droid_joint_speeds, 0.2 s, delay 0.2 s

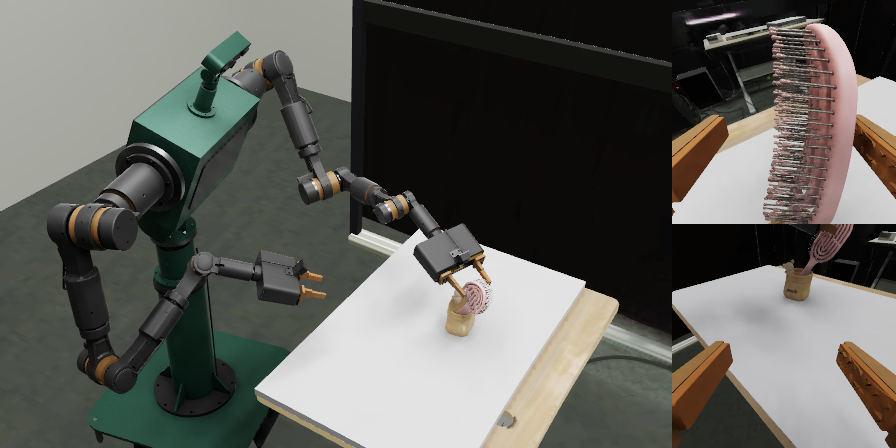R joints 121 -82 20 122 -37 -65 -134, 452 -101 136, 83 44 -35, 47 -89 -1, 57. L joints -145 -110 129 -69 4 34 -3, 808 -19 172, 74 -59 -32, -65 -75 -13, 64. Base. Camera 981 -1449 1306, -28 78 -56, 94 34 0

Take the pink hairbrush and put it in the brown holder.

[0.00, 0.00, 0.00, 0.00, 0.00, 0.00, 0.00, 0.20, 0.02, 0.01, 0.02, -0.12, 0.00, 0.07, 0.00, 0.00, 0.000, 0.000, 0.00]
